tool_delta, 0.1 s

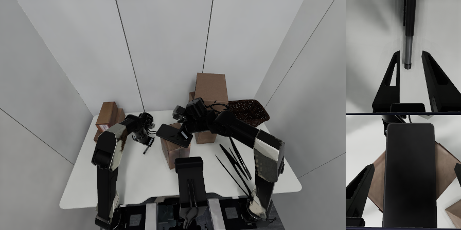R -2 541 394, -68 65 34, 44 0 90, 97. L -175 752 438, 4 99 10, 91 1 -41, 29. Camera 799, -2 75 66, 100 3 0

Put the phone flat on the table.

R490497507500499500500 L498500509499500499499
